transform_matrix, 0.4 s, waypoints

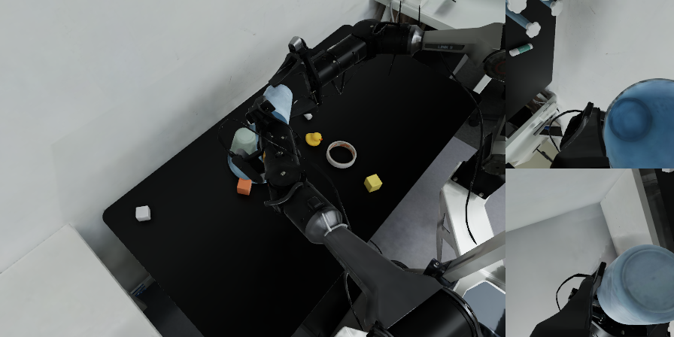R 416 25 356, 23 94 -24, -33 -15 -93, 87. L 409 72 352, 69 -65 -31, 59 25 77, 71. Camera 136 430 885, 35 -38 -86, -74 -67 0
right matrix: 0.915 -0.334 0.228 0.416 -0.292 -0.153 0.944 0.025 -0.280 -0.930 -0.237 0.356; gripper: 0.087
left matrix: 0.423 0.587 0.690 0.409 0.713 0.254 -0.653 0.072 -0.559 0.769 -0.311 0.352; gripper: 0.071

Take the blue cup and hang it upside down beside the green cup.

right matrix: 0.909 -0.335 0.248 0.421 -0.312 -0.155 0.937 0.024 -0.275 -0.929 -0.246 0.355; gripper: 0.048
left matrix: 0.430 0.589 0.684 0.408 0.714 0.242 -0.657 0.072 -0.552 0.771 -0.317 0.352; gripper: 0.060
